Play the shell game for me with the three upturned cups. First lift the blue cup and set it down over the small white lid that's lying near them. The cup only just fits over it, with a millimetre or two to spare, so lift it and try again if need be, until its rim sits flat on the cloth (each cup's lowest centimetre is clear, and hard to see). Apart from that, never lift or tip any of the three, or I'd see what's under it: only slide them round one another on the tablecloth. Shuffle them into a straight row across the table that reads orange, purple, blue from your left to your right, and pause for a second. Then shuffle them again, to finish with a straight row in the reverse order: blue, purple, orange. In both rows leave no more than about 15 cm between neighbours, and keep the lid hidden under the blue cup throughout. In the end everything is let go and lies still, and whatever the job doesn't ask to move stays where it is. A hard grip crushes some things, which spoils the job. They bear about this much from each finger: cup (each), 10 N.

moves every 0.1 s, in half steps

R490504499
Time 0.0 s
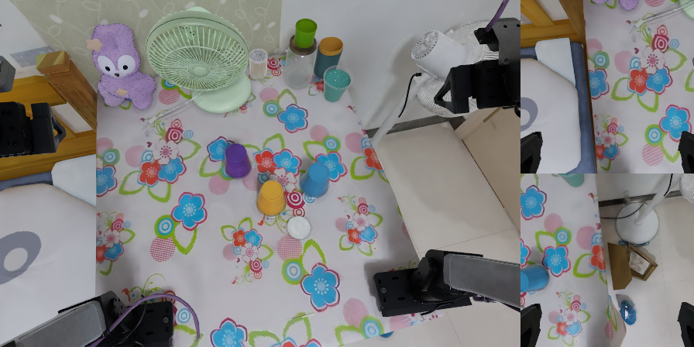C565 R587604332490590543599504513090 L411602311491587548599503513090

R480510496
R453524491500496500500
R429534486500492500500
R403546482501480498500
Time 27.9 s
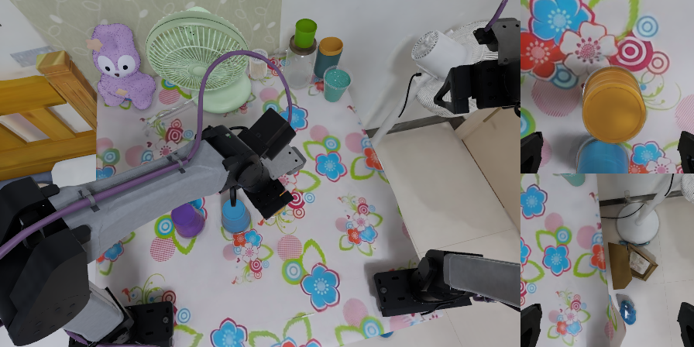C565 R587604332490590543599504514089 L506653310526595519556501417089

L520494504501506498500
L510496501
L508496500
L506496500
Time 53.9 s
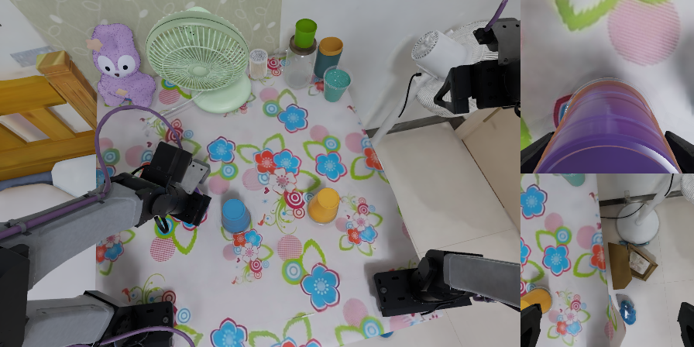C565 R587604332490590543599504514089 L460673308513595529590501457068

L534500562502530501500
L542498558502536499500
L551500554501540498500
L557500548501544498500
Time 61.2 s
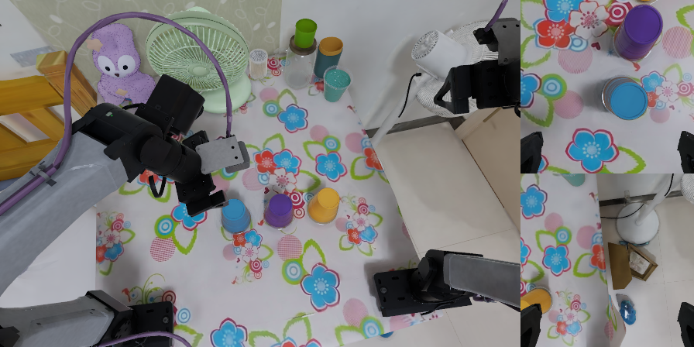C565 R587604332490590543599504514089 L481635305539591513531500405089

hold
hold
hold
hold
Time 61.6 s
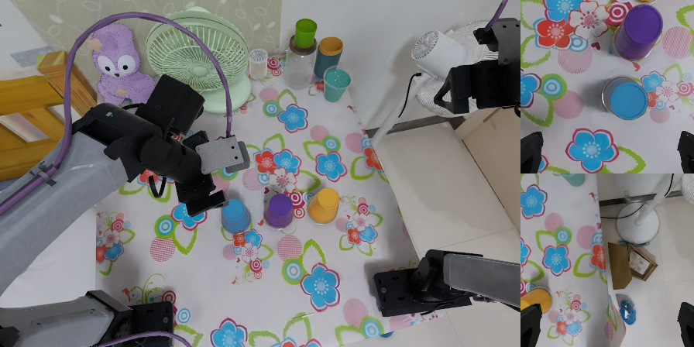C565 R587604332490590543599504514089 L481635305539591513531500405089

hold
hold
hold
hold
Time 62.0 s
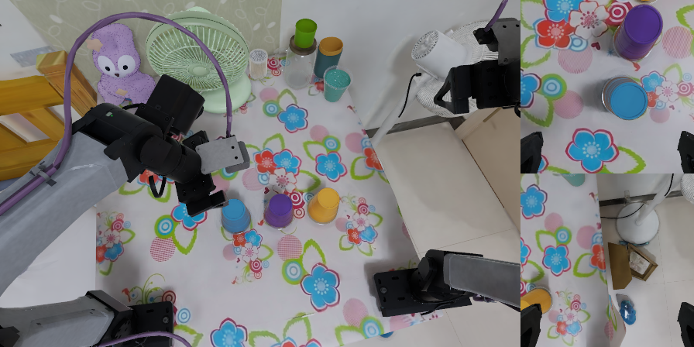C565 R587604332490590543599504514089 L481635305539591513531500405089

done
